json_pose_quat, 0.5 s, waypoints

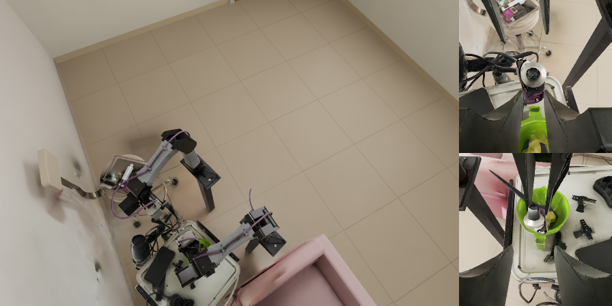R 273 -56 209, -6 96 -29, 100 5 -5, 45. L 273 20 189, -13 -93 -36, -99 14 -1, 22. Camera 246 259 1342, -30 -30 -91, -71 70 0
{"right": {"position": [0.273, -0.056, 0.209], "rotation": [0.446, -0.562, -0.572, -0.397], "gripper": 0.045}, "left": {"position": [0.273, 0.020, 0.189], "rotation": [0.426, 0.539, -0.623, 0.375], "gripper": 0.022}}

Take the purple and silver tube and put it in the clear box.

{"right": {"position": [0.271, -0.009, 0.194], "rotation": [0.447, -0.567, -0.569, -0.395]}, "left": {"gripper": 0.000}}
